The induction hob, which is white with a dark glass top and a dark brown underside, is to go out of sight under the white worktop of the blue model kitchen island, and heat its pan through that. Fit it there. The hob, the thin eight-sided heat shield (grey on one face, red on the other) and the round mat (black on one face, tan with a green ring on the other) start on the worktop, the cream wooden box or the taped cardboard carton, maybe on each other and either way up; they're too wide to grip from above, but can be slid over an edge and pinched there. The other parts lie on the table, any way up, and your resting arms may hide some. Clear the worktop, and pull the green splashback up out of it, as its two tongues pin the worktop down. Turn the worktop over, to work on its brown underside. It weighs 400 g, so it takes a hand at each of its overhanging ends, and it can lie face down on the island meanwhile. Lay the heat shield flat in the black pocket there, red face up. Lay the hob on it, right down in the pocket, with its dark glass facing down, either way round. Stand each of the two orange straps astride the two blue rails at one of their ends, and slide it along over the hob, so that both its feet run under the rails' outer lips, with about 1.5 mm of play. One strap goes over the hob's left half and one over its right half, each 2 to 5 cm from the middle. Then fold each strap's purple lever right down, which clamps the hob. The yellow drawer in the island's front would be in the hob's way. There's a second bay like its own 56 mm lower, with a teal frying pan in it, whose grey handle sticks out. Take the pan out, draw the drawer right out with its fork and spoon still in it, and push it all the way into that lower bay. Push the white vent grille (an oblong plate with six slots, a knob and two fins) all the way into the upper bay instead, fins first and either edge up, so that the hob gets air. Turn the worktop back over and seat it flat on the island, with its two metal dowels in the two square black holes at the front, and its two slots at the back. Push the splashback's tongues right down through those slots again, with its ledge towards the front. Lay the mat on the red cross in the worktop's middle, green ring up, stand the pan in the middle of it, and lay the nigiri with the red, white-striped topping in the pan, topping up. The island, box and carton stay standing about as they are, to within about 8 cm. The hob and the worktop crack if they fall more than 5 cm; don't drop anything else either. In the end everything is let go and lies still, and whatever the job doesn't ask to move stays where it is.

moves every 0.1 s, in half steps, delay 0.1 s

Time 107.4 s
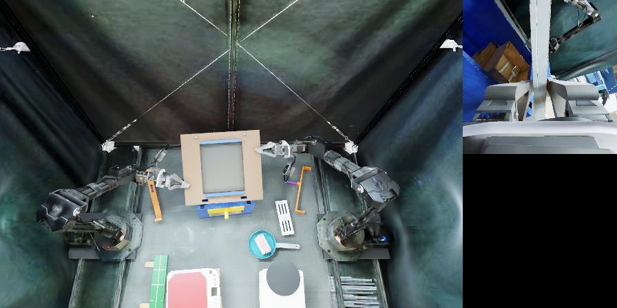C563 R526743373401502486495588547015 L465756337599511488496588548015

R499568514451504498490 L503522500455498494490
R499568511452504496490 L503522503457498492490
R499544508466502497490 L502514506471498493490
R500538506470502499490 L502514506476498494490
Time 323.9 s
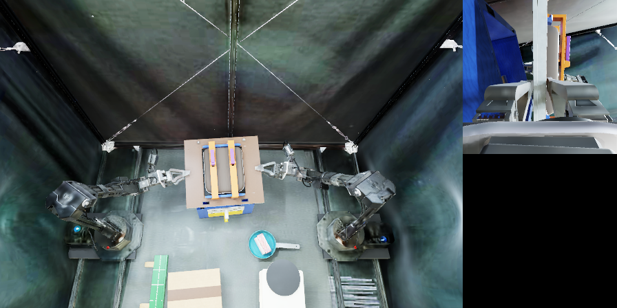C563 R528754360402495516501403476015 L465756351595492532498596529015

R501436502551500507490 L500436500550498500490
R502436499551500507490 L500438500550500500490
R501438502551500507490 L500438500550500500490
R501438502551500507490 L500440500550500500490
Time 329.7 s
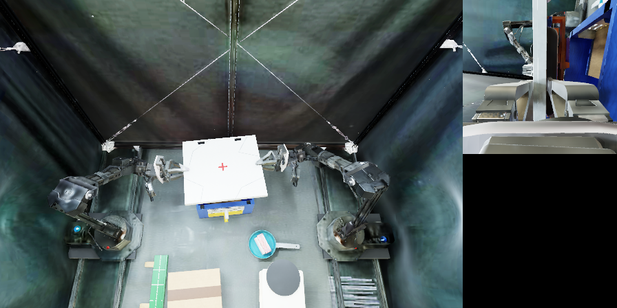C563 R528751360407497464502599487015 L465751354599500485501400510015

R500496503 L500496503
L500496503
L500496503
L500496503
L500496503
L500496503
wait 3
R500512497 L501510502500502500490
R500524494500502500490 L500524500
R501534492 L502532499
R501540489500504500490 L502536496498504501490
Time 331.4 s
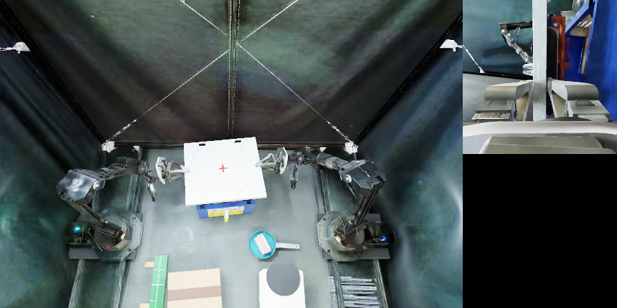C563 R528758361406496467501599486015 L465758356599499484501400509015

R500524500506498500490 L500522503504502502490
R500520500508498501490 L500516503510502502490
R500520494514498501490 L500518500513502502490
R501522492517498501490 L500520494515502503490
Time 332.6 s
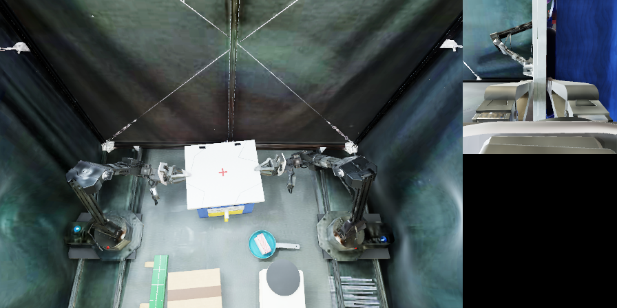C563 R528768361406498467499600497015 L465768356599502483502400498015

R501518486 L501516489
R501518486 L502514490
R501518486 L502516490
R501520486 L501518492
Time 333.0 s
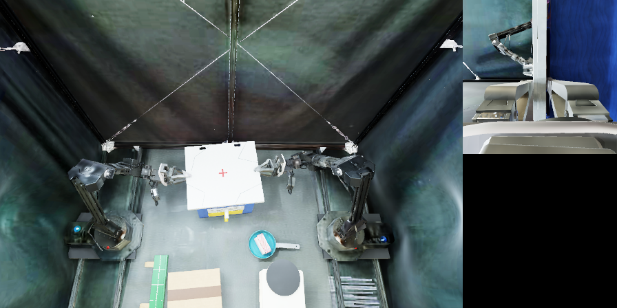C563 R528770361406498467499600496015 L465770356599502483502400499015

R501518486 L502516490
R501516486 L501512489
R501514486 L502510490
R501512486 L501510492
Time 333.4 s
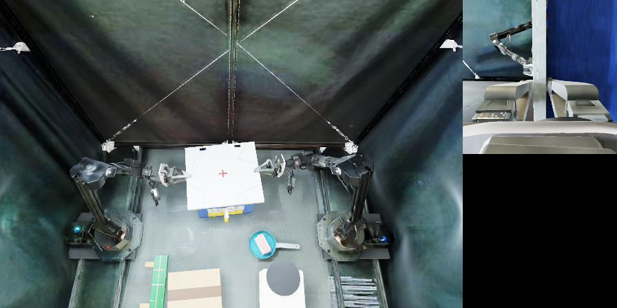C563 R528771361406498467499600496015 L465771356599501483501400500015

R501514486 L501510489
R501514486 L501510489
R501514486 L501510492
R501514486 L501510489
R501514486 L501510489
R501514483503500497490 L500510487
R500516479 L500510484503502503490
R500514476504500499490 L500510482
R500514476 L498510483504502505490
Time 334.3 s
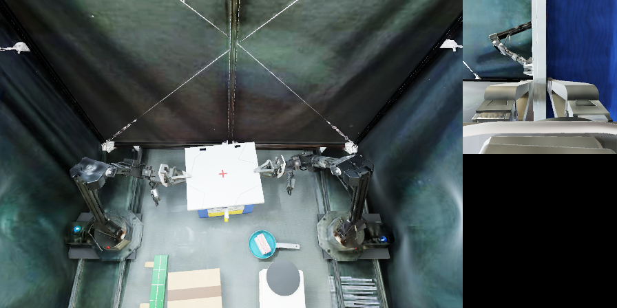C563 R528771360405497468498600496015 L465771356599501483501400499015

R500512476 L500508484
R500512479 L500508484
R500512479503496497490 L501508483
R500512479503496497490 L501508483
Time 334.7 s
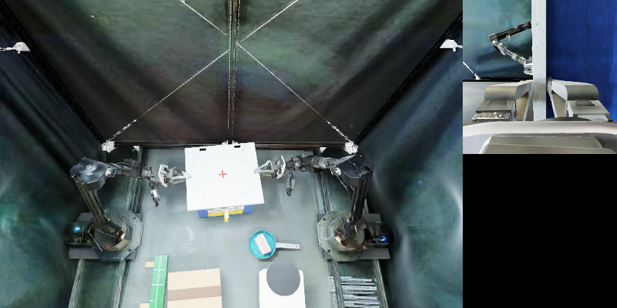C563 R527771360405497469498600497015 L464771356599502484502400498015

R502510477503496497490 L500508484
R500510479503494497490 L501508486
R502512477502494496490 L501508486
R502512477502494496490 L501508486
R502512477502494496490 L501508486
R502512477502494496490 L501508486
R502512477502494496490 L500506484
R502512477503494497490 L501506486
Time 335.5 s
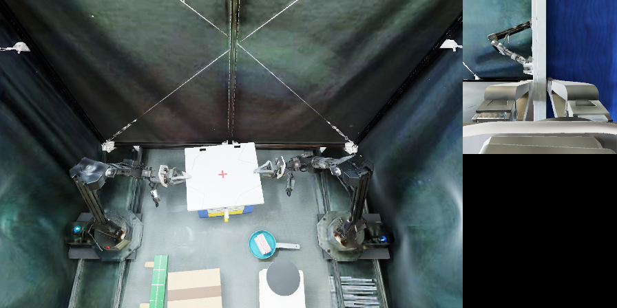C563 R527771360405497470498600497015 L464771355599502484502400498015

R502512477503494497490 L501504489
R502512477502494496490 L501502489
R503512479502494496490 L501504489
R503512479502494496490 L501504489
R503512479503494497490 L501504489
R503512479503494497490 L501504489
R503512479502494496490 L501504489
R503512479502494496490 L502504490
R503512479502494496490 L502504490
R503512479503494497490 L501504492
R503512479503494497490 L501504492
R503512479502494496490 L501504492
R503512479502494496490 L501504492
R502510480502494496506 L501502492500504500514
R503510482503494497500 L502502493
R501508483503494497514 L502502496498504501513
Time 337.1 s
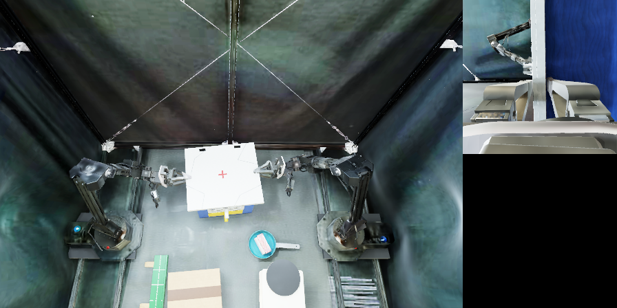C563 R527771360405497470498600497015 L465771354598503483503400496022

R503508485502494496505 L496498511
R501506486502494496509 L487496519496494498512
R502506487502494496505 L479494521496494498511
R502504487502496496511 L451494526496494498506
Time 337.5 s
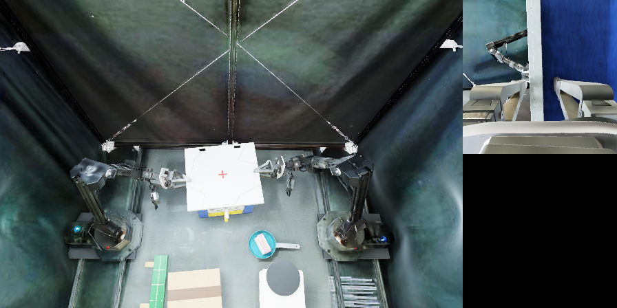C563 R527771360405497470498600498025 L465772352598504479504400496037

R502504487502496496508 L427494531497494500500
R504504489503494497510 L428502514489500512500
R507502489502494499507 L442508494481506524500
R523504493500494497500 L462518474478512532500
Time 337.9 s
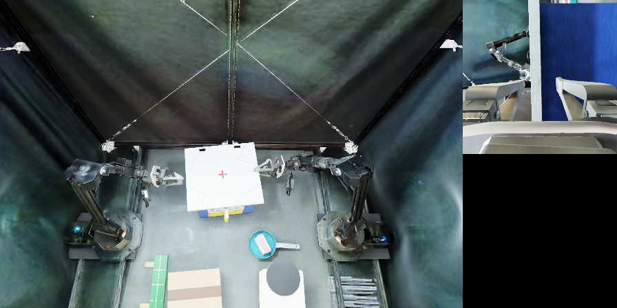C563 R527771361405497469498600498037 L456773353597508477508400498040

R537508497502496496500 L470522468477512535500
R548508504 L476524463477512535500
R551508501 L479524460477512535500
R551500498501500492500 L484526456477514535500
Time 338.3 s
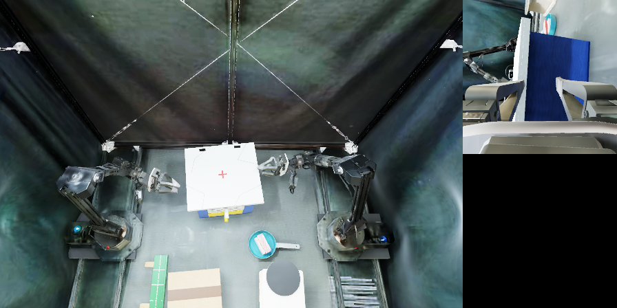C563 R532770363405497469498600499039 L451777345590525464529405509040

R551494495498504489500 L487524454477514535500
R546484492498510483500 L488524452479514537494
R542478490497512481500 L490526451479514537494
R538472489497514479500 L490526451477514535495
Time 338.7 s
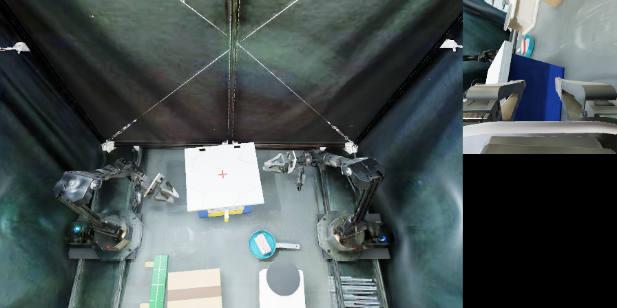C563 R539766366403502475502600498039 L449782335578539451551415515036

R538472489497516479500 L488526449477514535500
R538470489497516479500 L488524449479514537500
R538472492497516479500 L490524448479514537500
R536474493499518480500 L491522450479514537500
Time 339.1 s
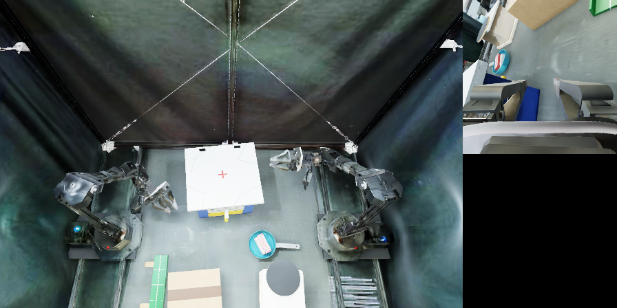C563 R544758366402511485512599496039 L447787324561548437571431517033

R536476493499518480500 L492522451479514537500
R535476491499518480500 L492522451479514537494
R536478493497518479500 L494522453480514535494
R534478494499520480500 L495522454480514535500
